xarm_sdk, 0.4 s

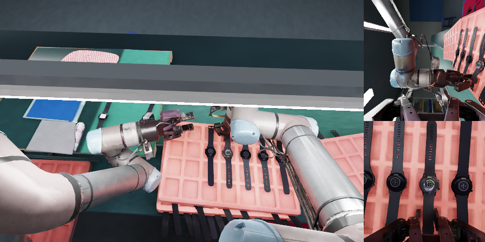R 548 -228 124, 0 0 -100, -1 100 0, 28. L 498 -71 310, 30 -96 0, 0 -1 -100, 60. Camera 118 -58 899, 54 3 -84, 5 -100 0
right.set_servo_cartesian([547.9, -227.6, 123.9, -179.9, -0.1, -179.6])
right.set_gripper_position(269)
left.set_servo_cartesian([498.1, -70.6, 310.3, -89.8, -0.3, -162.8])
left.set_gripper_position(581)

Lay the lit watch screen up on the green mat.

right.set_servo_cartesian([548.1, -233.4, 147.4, -180.0, 0.1, -179.6])
right.set_gripper_position(271)
left.set_servo_cartesian([498.0, -70.9, 310.4, -89.8, -0.3, -162.7])
left.set_gripper_position(585)
